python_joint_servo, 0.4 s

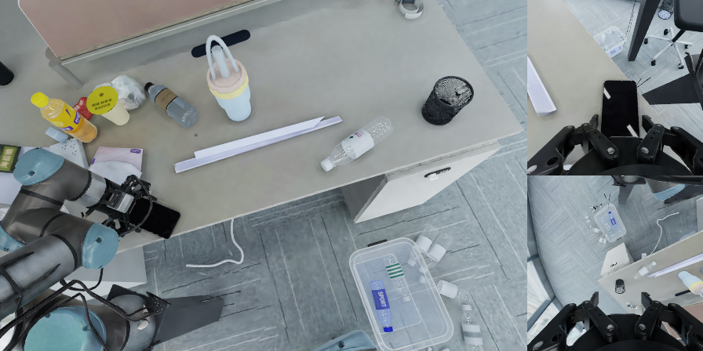R joints 45 -128 109 -94 -70 -41, 371 -358 434, 50 -1 -87, -1 100 -2, 88. L joints 90 -98 151 -142 -105 -85, 274 366 16, -2 -26 -97, -100 9 0, 88. Camera 215 -89 788, 30 21 -93, 28 -95 -13
right.servo_j([0.792, -2.226, 1.908, -1.648, -1.230, -0.718])
right.gripper.move(0.088)
left.servo_j([1.563, -1.709, 2.633, -2.476, -1.833, -1.483])
left.gripper.move(0.088)

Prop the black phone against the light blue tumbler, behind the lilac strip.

left.servo_j([1.564, -1.673, 2.645, -2.522, -1.835, -1.482])
left.gripper.move(0.047)
